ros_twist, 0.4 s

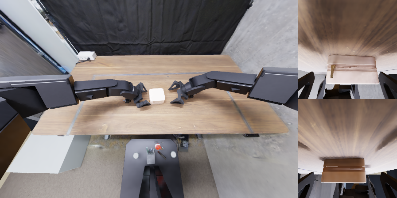R 509 -118 46, 3 67 -74, -100 3 -1, 100. L 496 39 45, 13 -66 -74, 98 21 -1, 99. Base. Camera 220 26 507, 50 0 -87, 0 -100 0

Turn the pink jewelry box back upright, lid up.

right_twist: {linear: {x: 0.001, y: 0.000, z: -0.007}, angular: {x: -0.02, y: 0.00, z: 0.00}}
right_gripper: {position: 0.099}
left_twist: {linear: {x: 0.001, y: -0.010, z: 0.000}, angular: {x: 0.01, y: -0.01, z: -0.02}}
left_gripper: {position: 0.100}
cmd_vel: {linear: {x: 0.000, y: 0.000}, angular: {z: 0.000}}
